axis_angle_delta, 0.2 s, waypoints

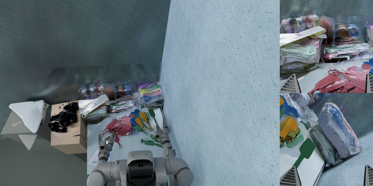R 454 -221 124, 95 3 -32, 30 -48 82, 119. L 328 265 218, 92 0 -40, 0 -100 0, 119. Camera -123 1 1455, 57 -3 -82, -7 -100 -1

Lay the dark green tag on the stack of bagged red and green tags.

right position: 4.7 1.0 -1.9; rotation: 0.84 0.51 0.16 3.0
left gripper: 11.9
